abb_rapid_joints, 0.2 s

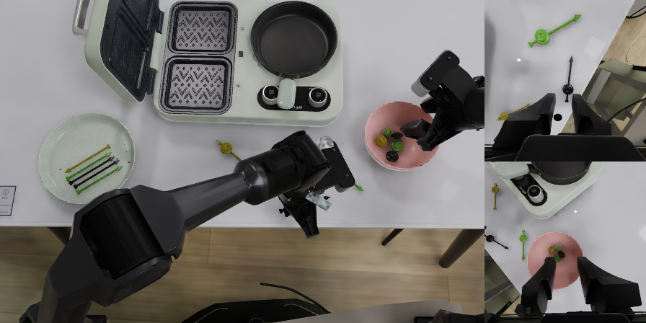R joints -12 93 -58 35 46 -80, 351 -274 97, 33 35 -88, 74 -68 0, 35. L joints -58 120 -88 0 59 14, 227 -59 45, 2 -3 -100, -95 -31 -1, 24. Camera 2 -4 857, 34 4 -94, 0 -100 -4
T_ROB_R: MoveAbsJ [-11.6,93.2,-57.8,34.7,46.4,-80.4], vmax, fine, tool0;
T_ROB_R: g_MoveTo 35.3;
T_ROB_L: MoveAbsJ [-57.9,119.8,-88.0,-0.4,59.3,14.1], vmax, fine, tool0;
T_ROB_L: g_MoveTo 24.1;

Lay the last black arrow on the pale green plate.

T_ROB_R: MoveAbsJ [-11.7,93.3,-57.9,35.0,47.0,-80.3], vmax, fine, tool0;
T_ROB_R: g_MoveTo 36.5;
T_ROB_L: MoveAbsJ [-58.9,120.3,-91.6,-0.5,61.2,13.7], vmax, fine, tool0;
T_ROB_L: g_MoveTo 24.6;
